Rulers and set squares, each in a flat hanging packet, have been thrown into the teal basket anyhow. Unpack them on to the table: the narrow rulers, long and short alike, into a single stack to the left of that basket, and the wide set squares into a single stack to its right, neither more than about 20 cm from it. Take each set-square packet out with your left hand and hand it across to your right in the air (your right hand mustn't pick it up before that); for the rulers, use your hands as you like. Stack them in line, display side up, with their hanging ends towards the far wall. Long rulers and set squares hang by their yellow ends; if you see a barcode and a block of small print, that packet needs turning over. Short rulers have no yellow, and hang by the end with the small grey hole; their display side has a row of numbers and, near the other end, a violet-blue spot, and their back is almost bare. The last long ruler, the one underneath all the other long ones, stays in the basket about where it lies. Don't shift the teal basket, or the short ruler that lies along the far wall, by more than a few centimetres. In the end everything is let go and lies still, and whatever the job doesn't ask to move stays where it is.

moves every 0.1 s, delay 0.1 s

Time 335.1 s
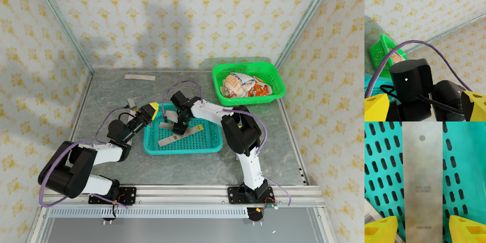C560 R494712361469595506523501597046 L476657360571483568513408463066

R501498499500500500489 L526511468497505499500
R501498500 L526508477498504499500
R501498500 L527505487498504499500
L517504495
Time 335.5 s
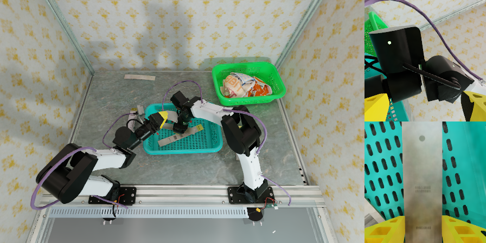C560 R494712361469595506523501597034 L486659350577483562509407464066

R501498500500500500506 L510504501
R501494499499501502500 L504501503
R501490498498502504500 L504501503
R500483496495505511500 L504501502
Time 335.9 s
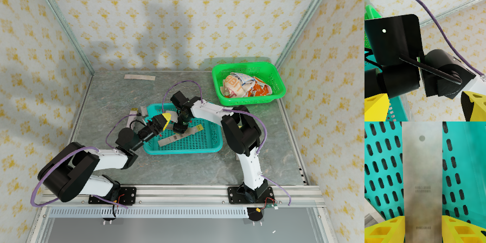C560 R494712361468595506523502597034 L488660349578484561509407464066

R500475495492507518500 L504501502
R499469497491509523500 L503501501
R497464503491511526500
R495461505492512528500
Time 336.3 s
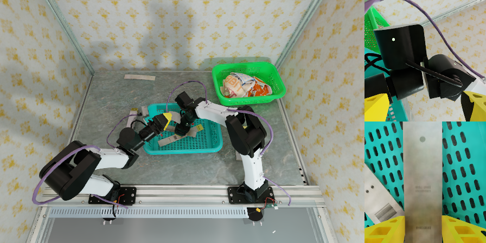C560 R496710357458591498525514596034 L489660350577484561509407465066

R492459505493511530500
R492456505493510530500
R492453507494510531500
R495450507494510531500
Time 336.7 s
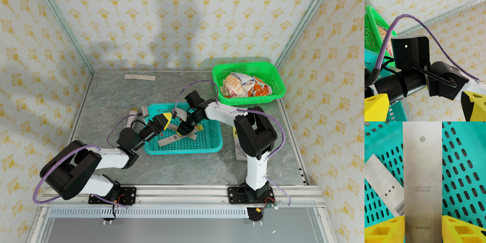C560 R497704355439579494530530590034 L489660350577484561509407465066

R497447505494510531500
R499442505493509531500
R500439506493508531500
R502436507492507530500
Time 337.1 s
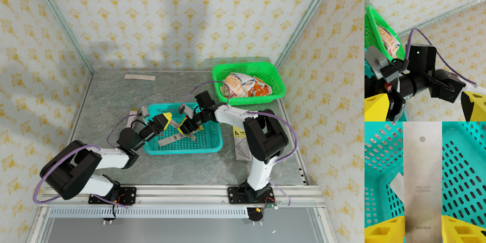C560 R498696354421562494530547583034 L489660350577484561509407465066

R504434506491506529500
R503434507489505528500
R503435508487503527500
R500438512485502524500
